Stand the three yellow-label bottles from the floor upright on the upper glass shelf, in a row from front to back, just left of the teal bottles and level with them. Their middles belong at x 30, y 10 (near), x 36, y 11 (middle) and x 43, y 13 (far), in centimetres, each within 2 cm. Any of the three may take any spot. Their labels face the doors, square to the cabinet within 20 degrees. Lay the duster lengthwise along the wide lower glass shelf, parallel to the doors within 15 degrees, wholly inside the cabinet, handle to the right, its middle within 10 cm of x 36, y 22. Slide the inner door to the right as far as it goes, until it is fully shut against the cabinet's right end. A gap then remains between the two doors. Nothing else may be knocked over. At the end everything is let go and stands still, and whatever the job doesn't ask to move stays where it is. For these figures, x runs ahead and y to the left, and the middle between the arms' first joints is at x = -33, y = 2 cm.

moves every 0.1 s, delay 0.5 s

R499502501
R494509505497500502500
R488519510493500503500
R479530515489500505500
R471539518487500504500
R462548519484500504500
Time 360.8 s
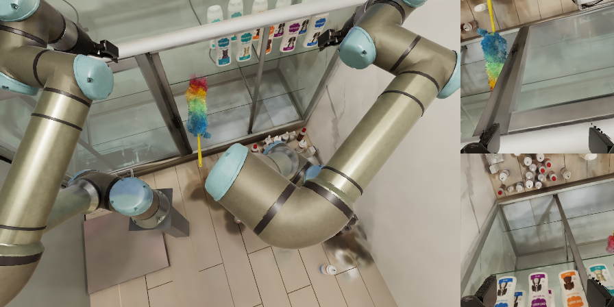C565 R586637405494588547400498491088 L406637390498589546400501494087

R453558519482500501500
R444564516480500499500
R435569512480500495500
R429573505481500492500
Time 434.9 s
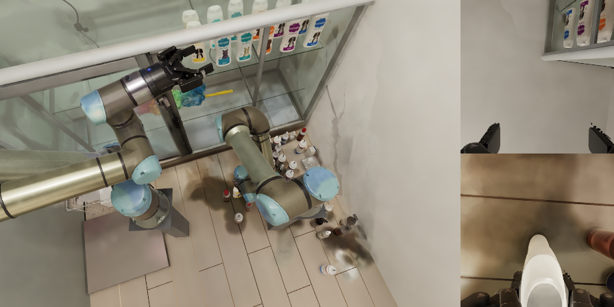C565 R520873357500600500534500406040 L489618376582500557443508582087

R499499503
R499499502
R499499502
hold
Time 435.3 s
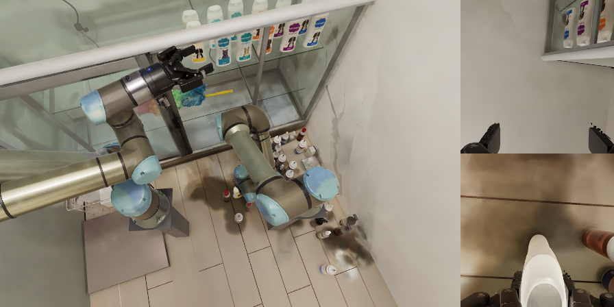C565 R520870356501600499534499406040 L489618376582500557443508582087

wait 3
R499494502
R496476506500504498490
R494450509499508496490
R493427509499512494490
R495413504499513494490
R497409497500514493490
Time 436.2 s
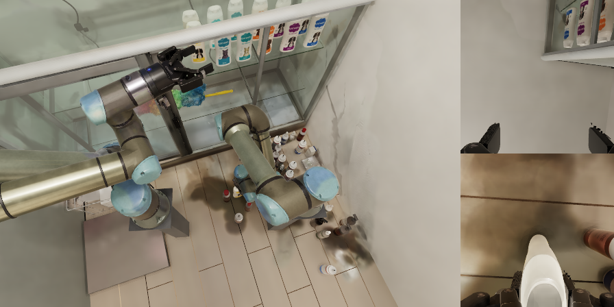C565 R520870357500600500534500406040 L489618376582500557443508582087

R501414490501513493490
R504429487501511494490
R505454489501507497490
R503480494500503499490
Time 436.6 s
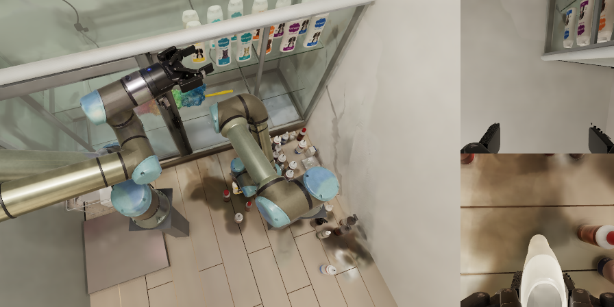C565 R518851360506600499524497403040 L489618376582500557443508582087

R501496498
hold
hold
hold
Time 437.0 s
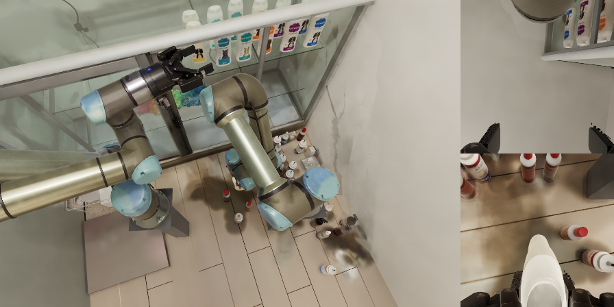C565 R519820356513599498508497400040 L489618376582500557443508582087

R499498502499502501490
R498493505496505503490
R497484510491511507490
R497474516487516512490
R496463522484522517490
R496452528483526521490
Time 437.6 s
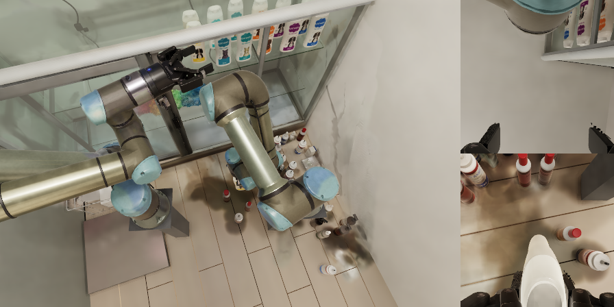C565 R519819356513599498507497400040 L489618376582500557443508582087

R497441535484530524490
R500432541486532527490
R505425546489534528490
R510422549492534528490
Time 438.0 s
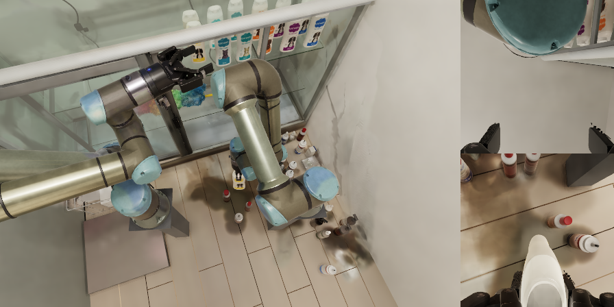C565 R518813360502599485494485401040 L489618376582500557443508582087

R515422551496533527490
R519428548498530524490
R522437542500527521490
R520452532500521515490
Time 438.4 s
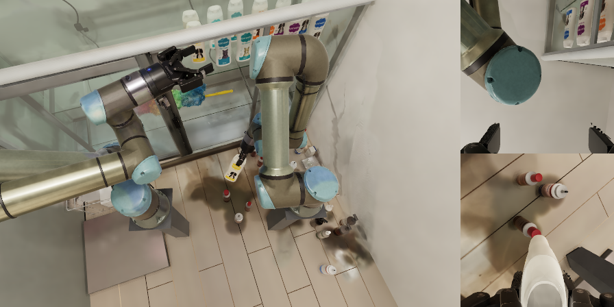C565 R517791373464589472467460414040 L489618376582500557443508582087

R514470520501513510490
R506487509501505504490
R501497502
hold
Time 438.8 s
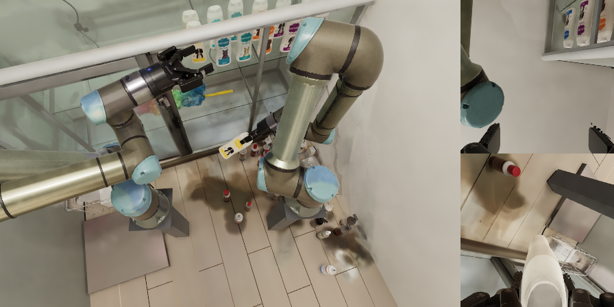C565 R522764390429570489453442434040 L489618376582500557443508582087

hold
hold
L502503502
L508510505499500503500
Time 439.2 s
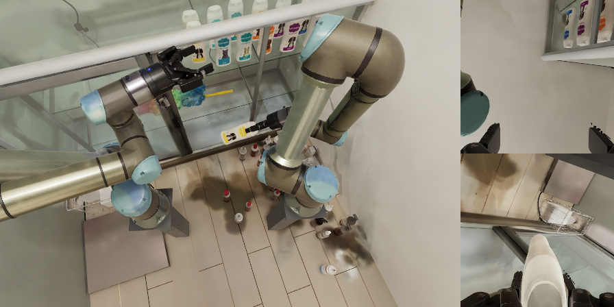C565 R526754397421561501450437441040 L489618376582500557443508582087

L517522511498499506500
L526534516498499509500
L534547520498498512500
L538560522498498515500
L540571523497498517500
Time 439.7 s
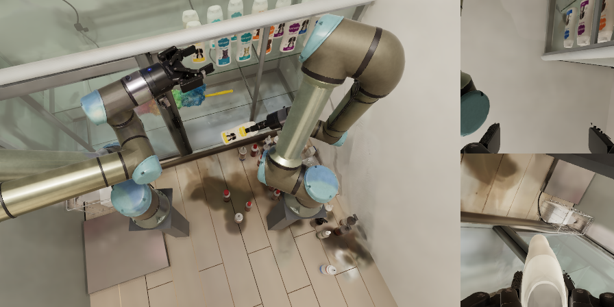C565 R526753397421561501450437441040 L490618377582500557443508582087

L540582522497498519500
L538591519498499520500
L534598515499499522500
L528604512499499523500
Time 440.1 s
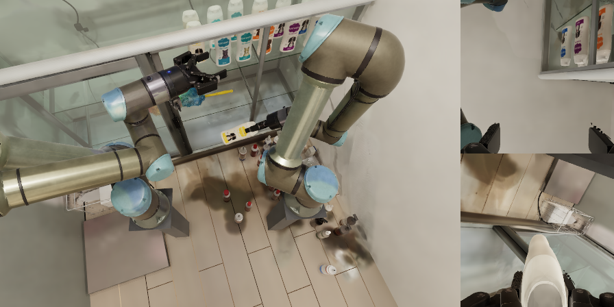C565 R526753397421561501450437441040 L500631383581511558441504581087

L521606508499499524500
L512607504500500524500
L504605500501501523500
L496600497501502523500
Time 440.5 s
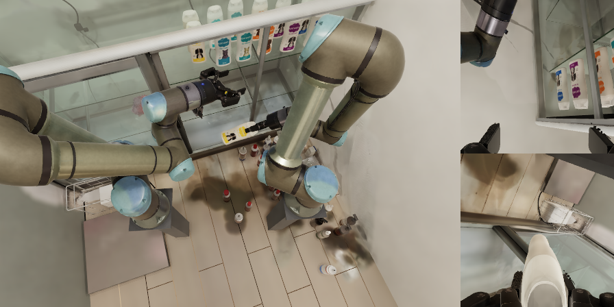C565 R526754397421561501450437441040 L515666391573535559440490580087

L489593495501502522500
L484583494501502521500
L481573494502502518500
L481561494502502516500
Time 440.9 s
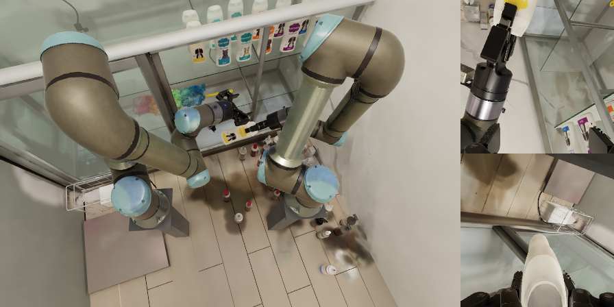C565 R526754397421561501450437441040 L521700393561553559444476579087

L482549495502502513500
L485536495501502510500
L490521497501501506500
L495509499
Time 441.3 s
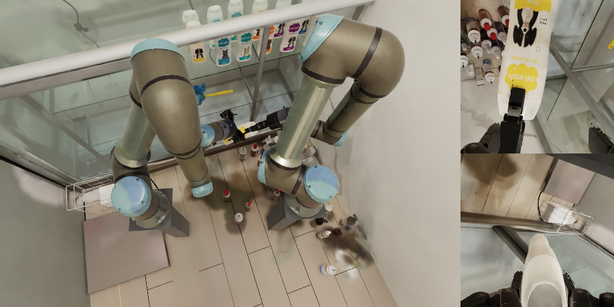C565 R526754397421561501450437441040 L517733391546567558455461580087

hold
hold
hold
hold
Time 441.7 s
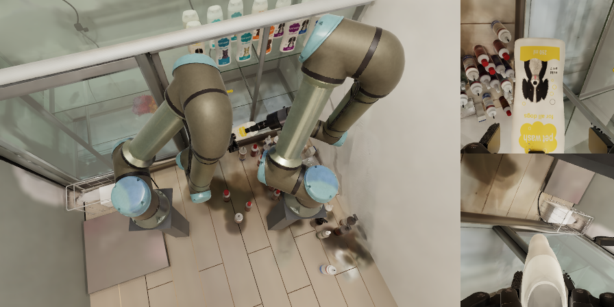C565 R526754397421561501450437441040 L511751389536573558464453581087

L508515511
L519544531
L522557541
L512538528
L503511509
hold
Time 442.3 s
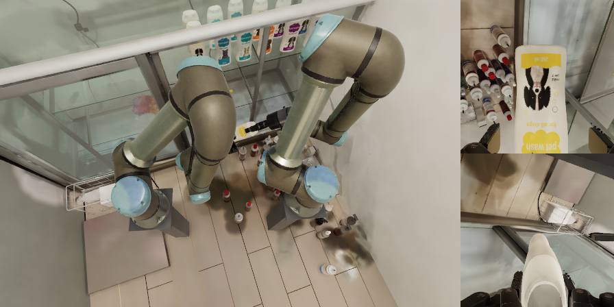C565 R526754397421561501450437441040 L511752390535573559465452580087

hold
hold
L500500500500500499460
L500500499500500499460
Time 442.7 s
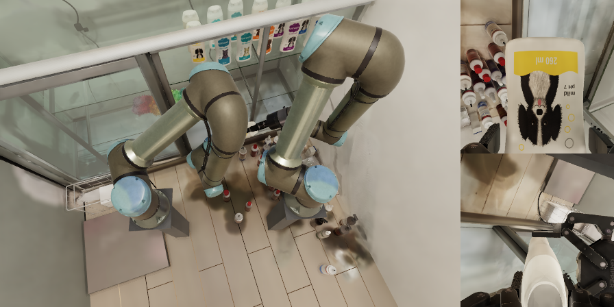C565 R526754397421561501450437441040 L516766400535573559465452580087

L500500499499500499460
L499501500499499500460
L499501500500500500460
L499501501500500500460
L499500500
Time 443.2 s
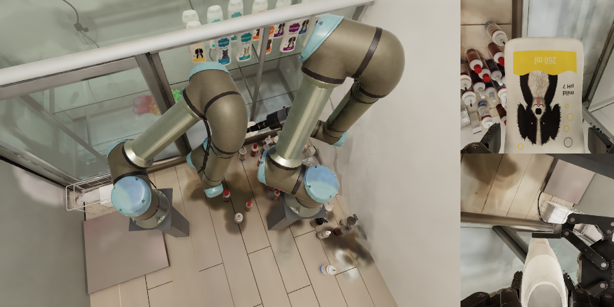C565 R526754397421561501450437441040 L516766400536573559464452580079

R501500500499501500529
R501500500499501500529
R501500500499501500529
R501500500500500500521
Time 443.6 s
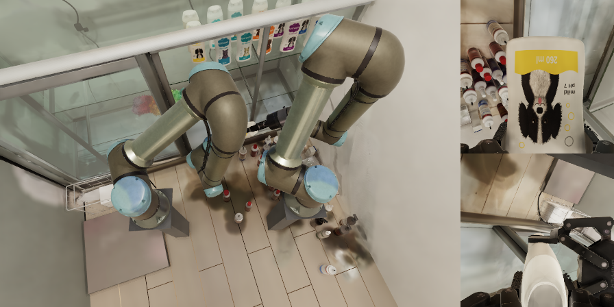C565 R526753397421561501450437441040 L516766400536573559464453581071

R500500500500500500509
hold
hold
L499492508502496498490
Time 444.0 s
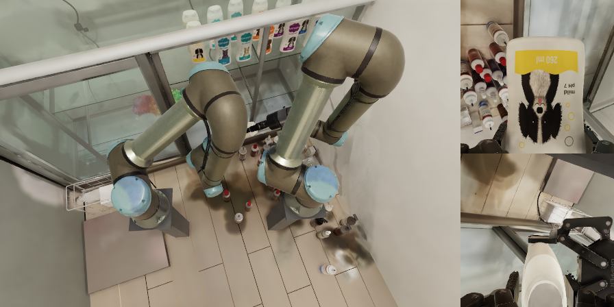C565 R526754397421561501450436442054 L516766400536573558464453581070

L494469528506487492490
L484436554511474484490
L469404573516463475490
L451383578519456468490
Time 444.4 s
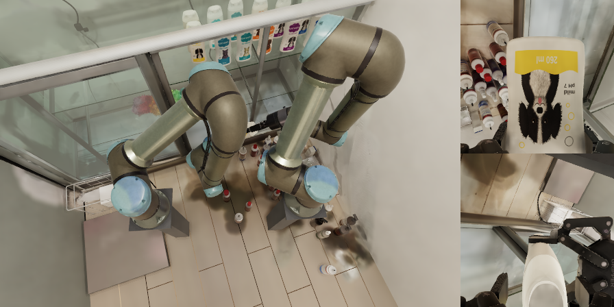C565 R526754397421561501450436442069 L516766400536573558464453581070

L433373571521453464490
L452417542514470476490
L446421531514472476490
L440424523515473475490
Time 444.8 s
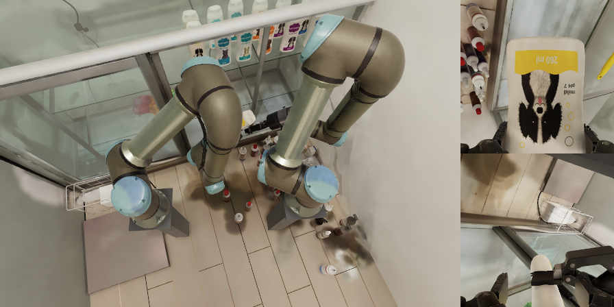C565 R526754397421561501450436442069 L512752412531563571443452567070

L426409523518467470490
L450444510512479481490
L478475504506491491490
L495494501502498498490
